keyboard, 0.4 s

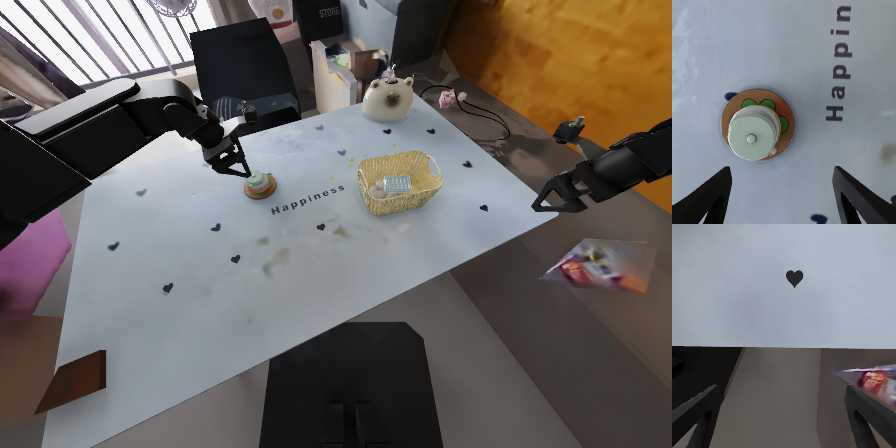R 423 349 252, -7 99 15, 91 0 42, 81. L -236 375 386, 27 95 13, 42 0 -91, 66. Base. Camera 502, -2 87 50, 100 2 0

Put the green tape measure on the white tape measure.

esc
